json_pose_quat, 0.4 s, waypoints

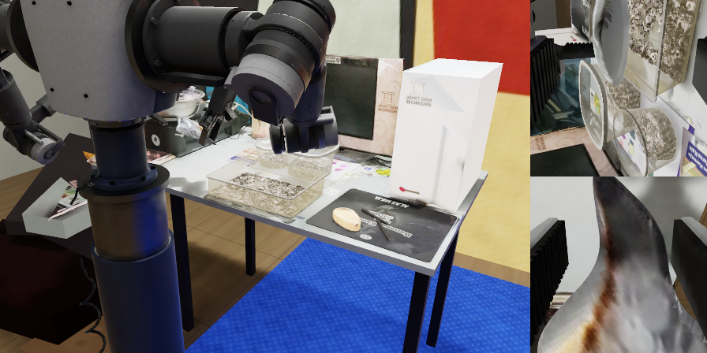R 400 111 146, -4 42 -91, -100 -8 0, 46. L 380 253 208, 8 -90 -42, -3 42 -91, 58. Camera -541 -698 539, 78 50 -39, 54 -84 0
{"right": {"position": [0.400, 0.111, 0.146], "rotation": [0.146, -0.717, 0.662, 0.160], "gripper": 0.046}, "left": {"position": [0.380, 0.253, 0.208], "rotation": [0.024, -0.034, 0.843, -0.536], "gripper": 0.058}}

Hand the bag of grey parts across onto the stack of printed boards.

{"right": {"position": [0.400, 0.111, 0.145], "rotation": [0.145, -0.717, 0.662, 0.160], "gripper": 0.000}, "left": {"position": [0.385, 0.215, 0.192], "rotation": [0.025, -0.035, 0.844, -0.535], "gripper": 0.059}}
